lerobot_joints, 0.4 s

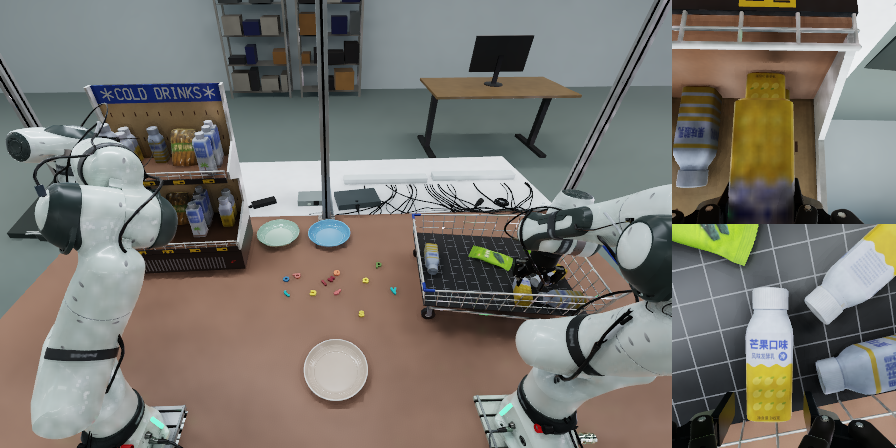R joints -13 -27 -7 -161 -5 136 4, 332 -646 186, 1 0 -100, -35 -94 0, 61. L joints 116 -34 -79 -109 -105 135 -98, 716 737 541, 92 1 -39, -1 100 0, 46. Camera -361 8 996, 79 -3 -61, -4 -100 0
{"right_j1.pos": -13.2, "right_j2.pos": -26.9, "right_j3.pos": -7.2, "right_j4.pos": -161.4, "right_j5.pos": -4.5, "right_j6.pos": 136.3, "right_j7.pos": 3.8, "right_grip.pos": 68, "left_j1.pos": 116.1, "left_j2.pos": -34.5, "left_j3.pos": -79.4, "left_j4.pos": -109.2, "left_j5.pos": -104.8, "left_j6.pos": 135.4, "left_j7.pos": -98.0, "left_grip.pos": 52}

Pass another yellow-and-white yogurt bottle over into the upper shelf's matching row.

{"right_j1.pos": -13.2, "right_j2.pos": -24.6, "right_j3.pos": -6.9, "right_j4.pos": -162.5, "right_j5.pos": -4.4, "right_j6.pos": 139.2, "right_j7.pos": 4.6, "right_grip.pos": 68, "left_j1.pos": 115.9, "left_j2.pos": -34.5, "left_j3.pos": -81.7, "left_j4.pos": -113.6, "left_j5.pos": -109.9, "left_j6.pos": 137.0, "left_j7.pos": -91.4, "left_grip.pos": 7}
